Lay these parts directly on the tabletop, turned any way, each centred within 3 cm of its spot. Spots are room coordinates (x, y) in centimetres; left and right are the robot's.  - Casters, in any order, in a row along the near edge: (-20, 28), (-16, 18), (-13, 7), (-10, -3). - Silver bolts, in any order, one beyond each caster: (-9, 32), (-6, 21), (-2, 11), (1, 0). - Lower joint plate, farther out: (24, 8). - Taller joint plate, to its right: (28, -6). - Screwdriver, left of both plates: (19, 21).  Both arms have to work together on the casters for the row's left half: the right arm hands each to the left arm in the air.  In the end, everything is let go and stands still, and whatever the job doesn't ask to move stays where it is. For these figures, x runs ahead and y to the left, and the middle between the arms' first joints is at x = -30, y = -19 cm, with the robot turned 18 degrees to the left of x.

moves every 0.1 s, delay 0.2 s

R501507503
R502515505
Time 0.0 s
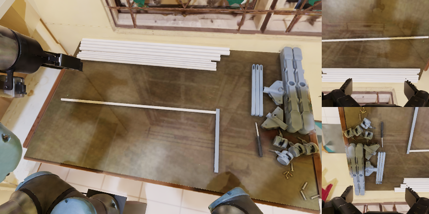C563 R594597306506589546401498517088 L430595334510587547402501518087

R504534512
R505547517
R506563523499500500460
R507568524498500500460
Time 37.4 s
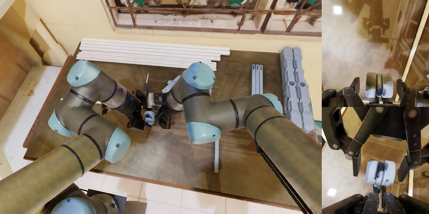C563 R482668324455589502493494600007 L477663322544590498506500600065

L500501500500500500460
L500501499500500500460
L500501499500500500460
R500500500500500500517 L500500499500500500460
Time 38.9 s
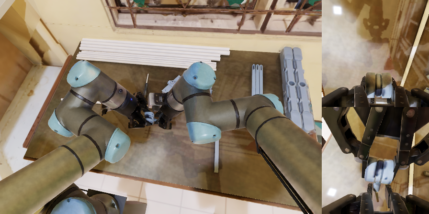C563 R483668324455589503493493600024 L475663322544590498506500600040

R561498488505478498500 L441505485498503489490
R568501485508469496500 L437512477498504484490
R570504483510461496500 L436519469497506479490
R568506482510459495500 L438522467497506478490
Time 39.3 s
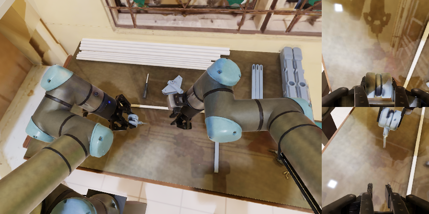C563 R498666322456590500481491598024 L461663320549587496507501600040

R563507482509457495500 L444530468497506479490
R560506483510457495500 L448538471498505480490
R557506485510457495500 L465545481499504486490
R556506485510457495500 L478548489499502491490
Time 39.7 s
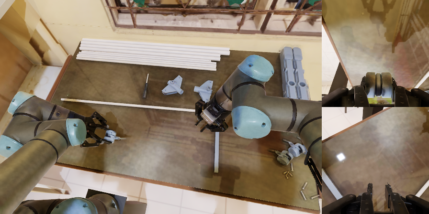C563 R523668316464593490434482573024 L438671307570571488516501599040

R555507484510457495500 L493540496499501497490
R555506484510457495500 L496531498
R556506484510457495500 L500518500
R557506485510457495500 L500514500
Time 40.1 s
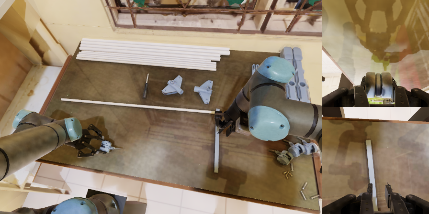C563 R546671310478597486403481518024 L429689302578560484519500598040

R560507484510457495500 L500508500
R563508483510457495500 L500506500
R567512481509459495500 L499503500500500500526
R569516481509461495500 L500501500500500500526
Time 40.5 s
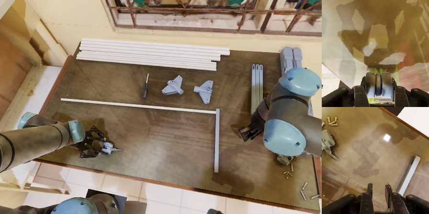C563 R568673304491599491409488461024 L429693302578560484519500598040

R560523484506472496500 L500500500500500500526
R549528486504481498500 L500500500500500500520
R527528492501493499500 L497493501500500500507
R513524496 L494486501
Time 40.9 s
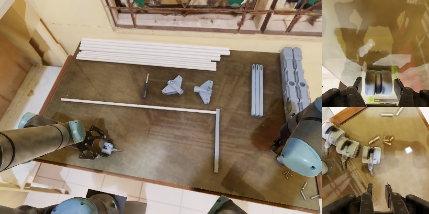C563 R589678299499600499432499426024 L429694302578560484519500598058

R502513499 L487467504501500503500
R501506499 L483455505502500506500
L479445506503500509500
L479447505503500510500
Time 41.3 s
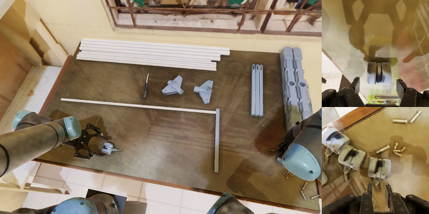C563 R597687297500600500437500422024 L427689302578560484520501598066

L484459504502500508500
L489472503501500505500
L495488502
L497494501
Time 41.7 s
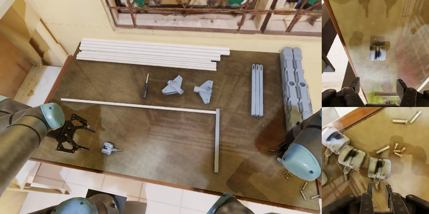C563 R597687297500600500437500422024 L420669303570570486520500598066

hold
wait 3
R500507500
R500514500
R499520499500499501500
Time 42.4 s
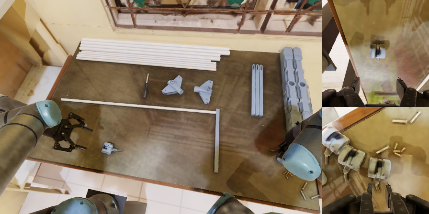C563 R597687297500600500437500422024 L419667303569571486520500598066

R499521499
R500517500
R500513500
R500508500
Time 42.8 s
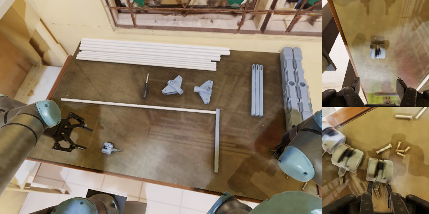C563 R597694297499600500438499422024 L419667303569571486520500598066

R500506500
R500503500
hold
hold
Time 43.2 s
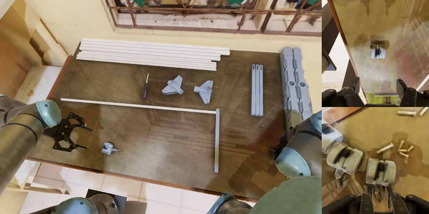C563 R597697297499600500438499422024 L419667303569571486520500598066

hold
hold
R500499500500500500476
R500499500500500500476
R500499500500500500476
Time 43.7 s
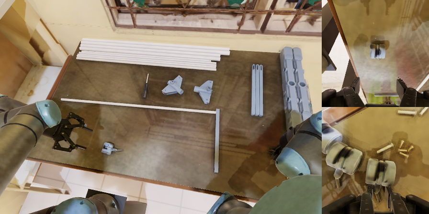C563 R597697297499600500438499422024 L419667303569571486520500598066

R500499501500500500492
R500499500500500500494
R501499501500500500494
R501494501500500499494
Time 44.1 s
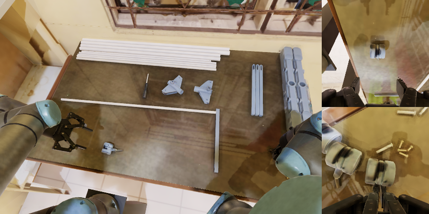C563 R596697297499600499438499422007 L419667303569571486520500598066

R500488500
R500472500
R500460501
R487453505500505501494
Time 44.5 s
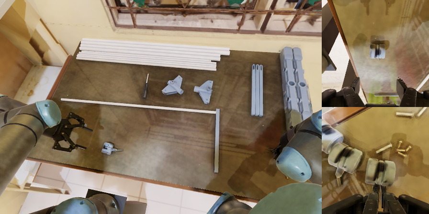C563 R596695297500600499438499422007 L419667303569571486520500598066

R473455508498510501494
R451464513495522502494
R439472515493531503494
R431483516491539504494
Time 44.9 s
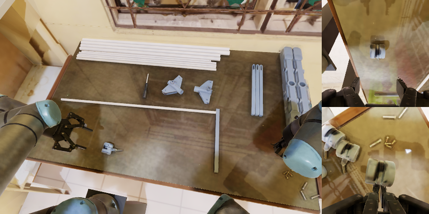C563 R590679298498600498431497428007 L419667303569571486520500598066

R433488516491541505494
R437494516490543505494
R439495515490543505494
R441497515490543505494 L507498503500499501500
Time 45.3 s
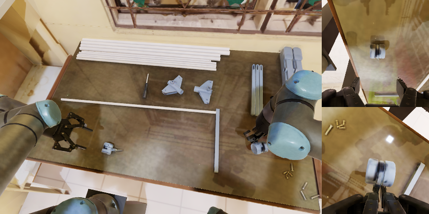C563 R566672304490599489406487469007 L419667303569571486520500598066

R442497514490542505494 L514496505
R443497515490543505494 L533492511501498504500
R444496515489543505494 L545489515501497507500
R443497515490543505494 L561484520502495511500
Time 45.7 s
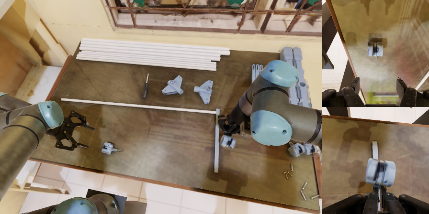C563 R544671309476596486405480526007 L422665305568572487519500598066

R442497515490543505494 L566482521501495513500
R438497516490543504494 L571481522502494514500
R435497516489543505494 L570482523502494515500
R430497517490540505494 L564484521502494512500
